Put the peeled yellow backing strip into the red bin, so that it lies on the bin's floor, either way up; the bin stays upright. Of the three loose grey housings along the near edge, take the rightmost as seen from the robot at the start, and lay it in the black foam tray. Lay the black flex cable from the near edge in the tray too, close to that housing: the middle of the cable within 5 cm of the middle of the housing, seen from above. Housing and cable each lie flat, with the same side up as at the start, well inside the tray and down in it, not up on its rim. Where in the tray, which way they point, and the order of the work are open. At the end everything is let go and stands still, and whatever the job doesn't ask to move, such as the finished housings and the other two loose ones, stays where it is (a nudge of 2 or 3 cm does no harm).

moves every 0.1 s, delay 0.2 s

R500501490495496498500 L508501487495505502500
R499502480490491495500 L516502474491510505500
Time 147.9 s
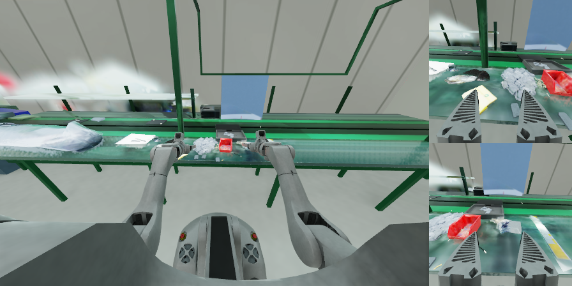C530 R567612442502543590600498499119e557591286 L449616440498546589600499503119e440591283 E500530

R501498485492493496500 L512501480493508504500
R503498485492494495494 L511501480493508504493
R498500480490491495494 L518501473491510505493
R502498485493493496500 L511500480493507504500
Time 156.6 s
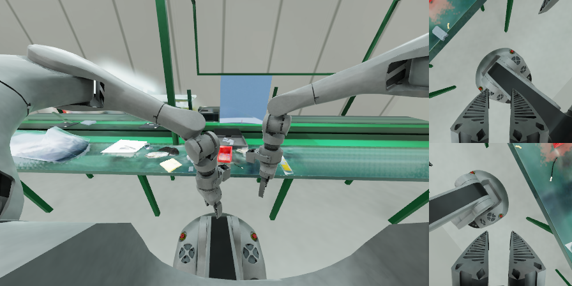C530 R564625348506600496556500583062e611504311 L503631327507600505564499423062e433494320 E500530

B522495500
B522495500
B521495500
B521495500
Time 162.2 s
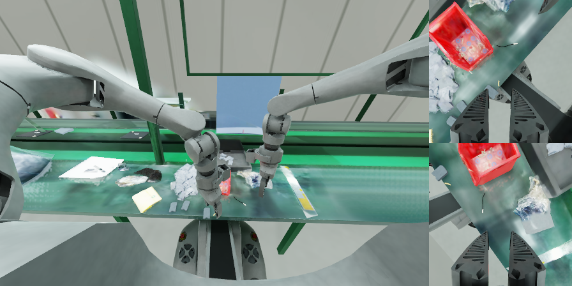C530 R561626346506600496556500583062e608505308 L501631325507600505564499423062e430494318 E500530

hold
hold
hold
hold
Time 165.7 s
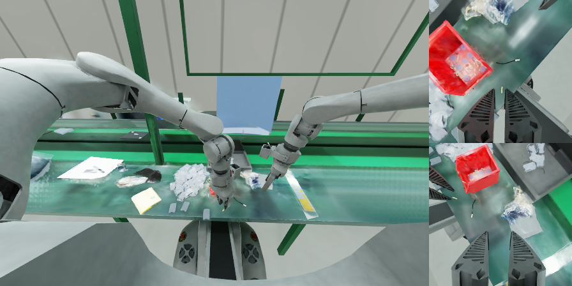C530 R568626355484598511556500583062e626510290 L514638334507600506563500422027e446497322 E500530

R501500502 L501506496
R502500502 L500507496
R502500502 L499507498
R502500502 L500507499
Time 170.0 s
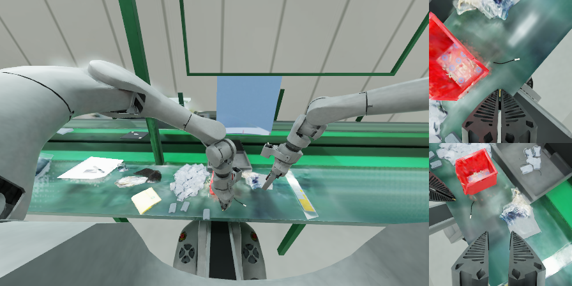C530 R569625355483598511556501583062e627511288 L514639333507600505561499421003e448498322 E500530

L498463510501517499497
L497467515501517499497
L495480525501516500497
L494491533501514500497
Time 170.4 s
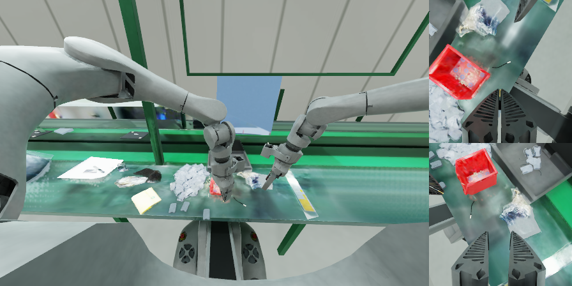C530 R569625355483598511556501583062e627511288 L515624336510599503542498409003e445491319 E500530

L495498522500509500497
L495501521499508500497
L497502528500511500497
L496502526499510500497e513494499
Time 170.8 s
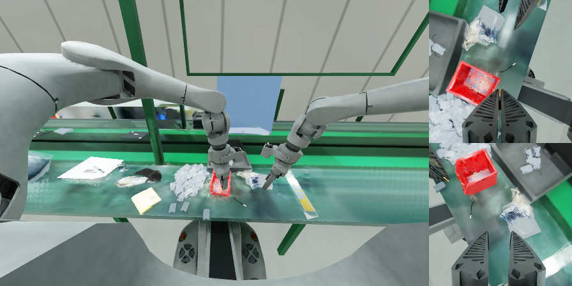C530 R569625355483598511556501583062e627511288 L514622348511599503525500403003e444491320 E500530

L499501514499505500497e513489497
L505495518501505499497
L502497517501506499497
L501498516501505499497
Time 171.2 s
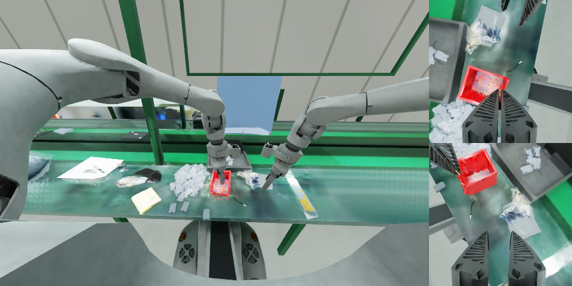C530 R569625355483598511556501583062e627511288 L512623356511599501515499401003e447491320 E500530

L501498513501504499497
L502498511501503499497
L502498510500503500497
L501499509
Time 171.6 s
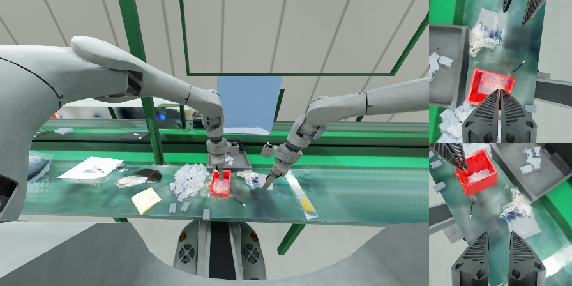C530 R569625355483598511556501583062e627511288 L512623361512599501509500400003e449491320 E500530

L502498508501502499497
L501499508501503499497
L500499507
L501498505
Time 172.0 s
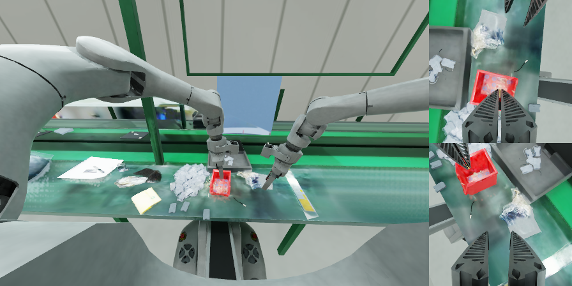C530 R569625355483598511556501583062e627511288 L512623364512599500506500400003e451491320 E500530

L501498503
L501498502
L501498502
L501498502
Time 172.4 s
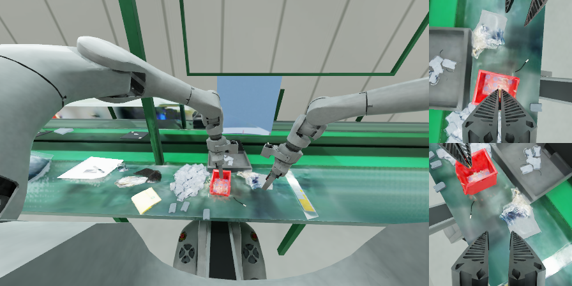C530 R569625355483598511556501583062e627511288 L512623365512599500505500400003e451491320 E500530

L501498502
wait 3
L500515500
L501526500
L500526498
L501522499
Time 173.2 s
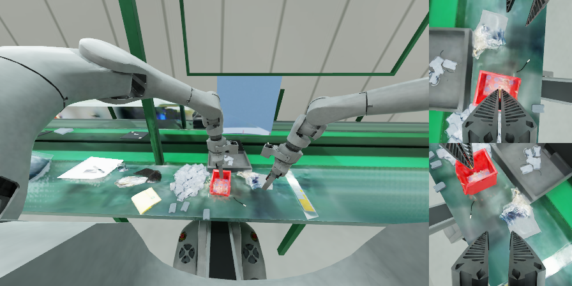C530 R569625355483598511556501583062e627511288 L512628366512599501505500400003e451493320 E500530

L500520500
L500517499
L500514499500501500497
L501512499
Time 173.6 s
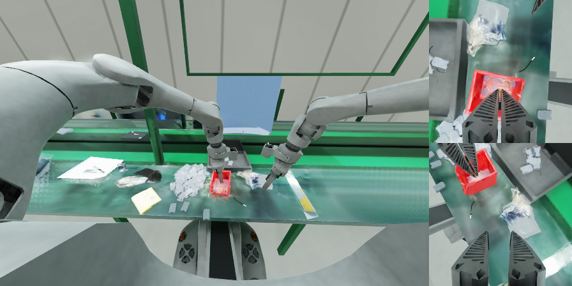C530 R569625355483598511556501583062e627511288 L512635365512599501505500400003e453498322 E500530

L501509499
L500508500
L499508500
L500508500
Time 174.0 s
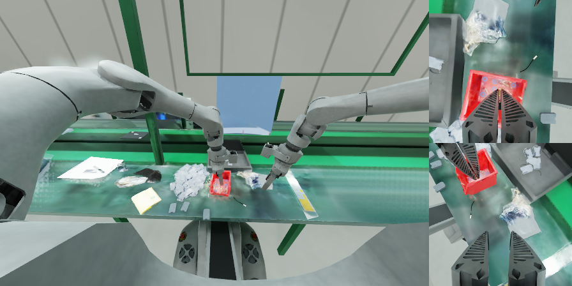C530 R569625355483598511556501583062e627511288 L512638365512599501504500400003e453501323 E500530

L500508500
L500507500
L499504500500500500514
L499502500500500500511e497505501
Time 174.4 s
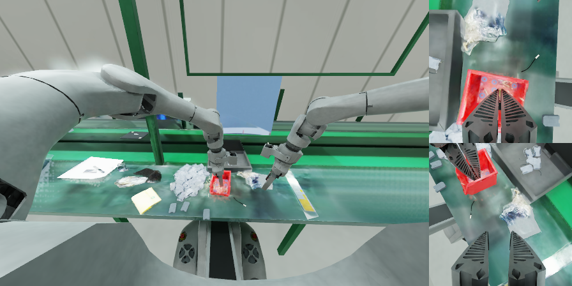C530 R569625355483598511556501583062e627511288 L512641365512599501504500400003e453502323 E500530

L500502500500500500509
L498503496
L498502497
L498501498
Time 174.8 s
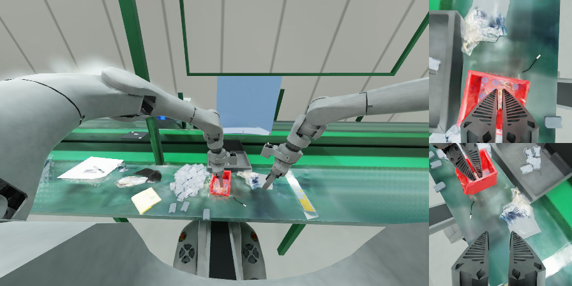C530 R569625355483598511556501583062e627511288 L513641366513599501504500400013e453503323 E500530

hold
hold
hold
hold
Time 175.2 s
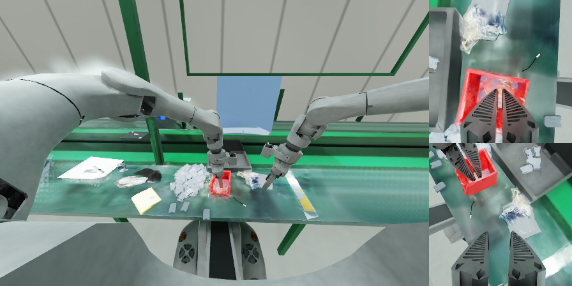C530 R569625355483598511556501583062e627511288 L512641365512599501504500400013e452502323 E500530

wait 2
L500485500
L500470500
L500461502
L500473502
L498474496500500499508
L495469489500501498508
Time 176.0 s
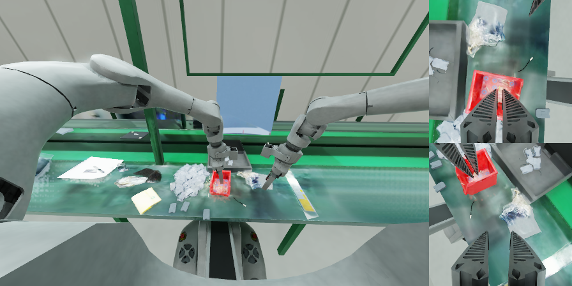C530 R569625355483598511556501583062e627511288 L512630365512599501504500400013e450496321 E500530

L493466490500502498505
R488504496500501500492 L489481482500502497523e465490492
R476507492500503500493 L486494472500503495522e455499492
R469510487499503500500 L480503469500504495512
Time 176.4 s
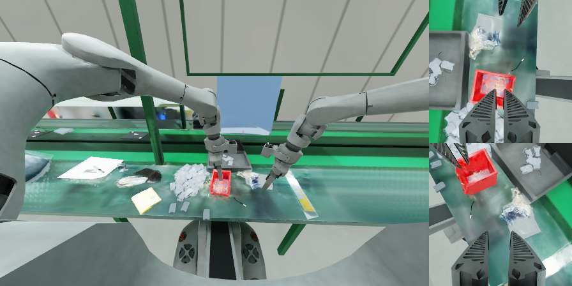C530 R567626356483598512558500582058e626511289 L511619359516599500501500400030e442490318 E500530

R480509489 L488501480501503496500
R480509490500501500493 L491499482501502495522
R472508490500503501493 L488500474501503494522
R468510487499503501500 L485501470501504494512
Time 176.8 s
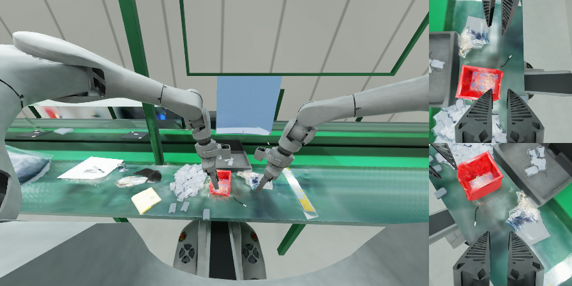C530 R558629353483598513561500579050e624512293 L504621348522598499497499400050e427490314 E500530

R478508491 L491499481500503495500
R477508491500501500493e493509510 L493506484500502496508e475511490
R471508490500503501493e491510513 L490514479501503496508
R468512484499503501500 L487520471500503495505
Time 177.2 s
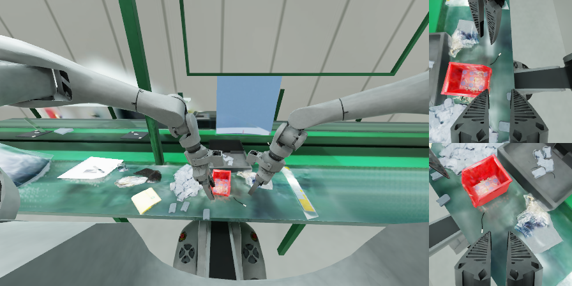C530 R548631351483598515565499576043e621513298 L500622339528596498493500400064e415492309 E500530

R478508490 L494512481500502496500
R482509491499500500495 L498513489
R481510492499501500495 L497519492500501498500
R482510493500502501500 L497520490
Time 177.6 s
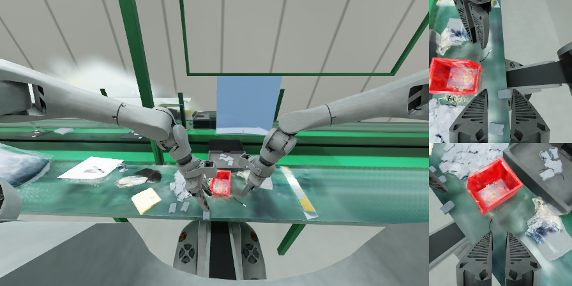C530 R539635347483598514567500574037e617516302 L495628330532595497490500400068e407497306 E500530

R485509494 L498515492500501498500
R487507493 L499512494
R491504495 L500507497
R495504496 L501506499
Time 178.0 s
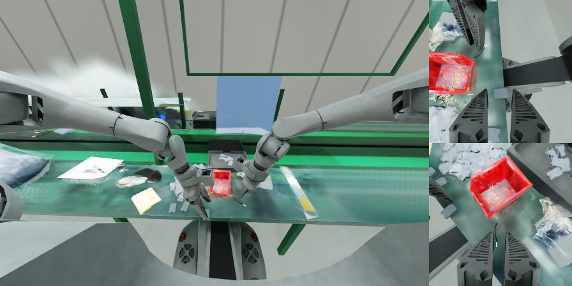C530 R534638345483597515569500573034e615517304 L494635327533594497490500401068e405501306 E500530

R497506498 L502507501
R498506498 L501508501
R499506499 L501507501
R499506499 L501507501
